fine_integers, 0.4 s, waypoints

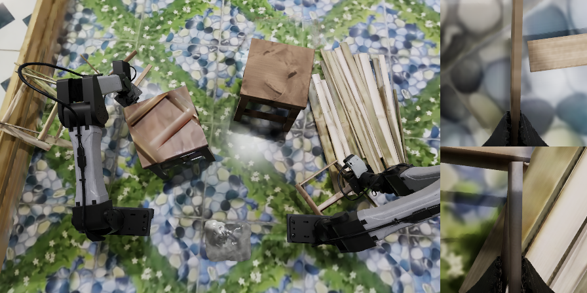R 188 -510 83, 25 22 -94, 64 -77 -1, 15. L 500 425 67, 16 25 -96, 80 -60 -2, 6. Camera 81 -16 1005, 22 3 -97, 4 -100 -2
18815,-50983,8325,-28066,-10031,-4785,1509,49994,42538,6674,-26537,-13245,-3787,587

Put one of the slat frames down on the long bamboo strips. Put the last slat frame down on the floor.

18762,-51247,5271,-27988,-10185,-4781,0,50938,43040,4045,-26176,-13500,-4241,0
